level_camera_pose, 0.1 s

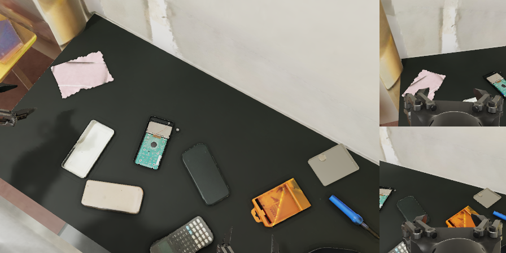R 137 893 106, 20 61 76, 98 -8 -19, 89. L -414 893 436, 61 59 53, 68 -4 -73, 89. Camera 1117, 0 93 37, 100 0 0
R534723277520561576598492481089 L397723359561559553568496427089

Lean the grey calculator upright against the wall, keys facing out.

R533726278517567572598482493089
